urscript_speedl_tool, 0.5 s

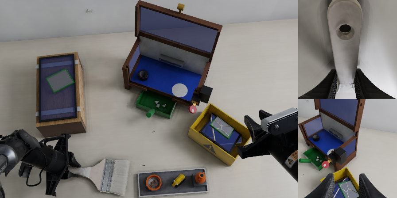R 234 676 289, -32 48 82, 93 1 36, 30. L -210 932 241, 41 91 -1, 15 -5 99, 23. Camera 950, 0 89 45, 100 0 0

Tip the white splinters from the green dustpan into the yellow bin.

speedl(in_tool([0.000, 0.000, 0.000, 0.00, 0.00, 0.00]), a=5) # right
rq_move(177) # right
speedl(in_tool([0.000, 0.012, -0.014, -0.05, 0.01, 0.00]), a=5) # left
rq_move(157) # left
